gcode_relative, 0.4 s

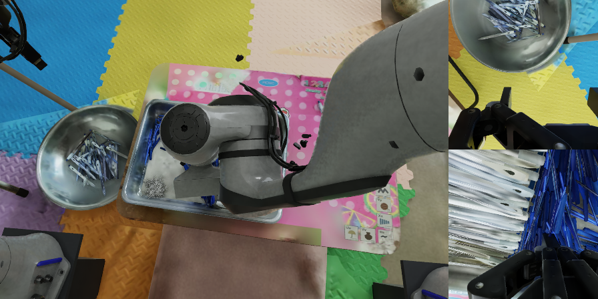R 298 82 318, 27 3 -96, -15 99 -1, 2. L 468 524 440, 0 0 -100, 57 82 0, 89. Camera 51 -8 984, 36 7 -93, 8 -100 -5

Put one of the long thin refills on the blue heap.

T1 G91 G1 X-0.2 Y0.1 Z0.9 A0.0 B0.0 C0.0 S0.0
T2 G91 G1 X0.0 Y0.0 Z0.0 A0.0 B0.1 C-0.1 S88.8
